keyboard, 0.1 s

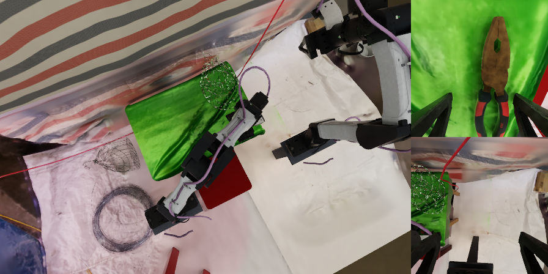R 337 648 413, -22 90 38, 88 1 48, 89. L 136 952 202, -1 100 -1, 44 0 -90, 70. Camera 1387, 0 99 17, 100 0 0

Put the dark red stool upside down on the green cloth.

-
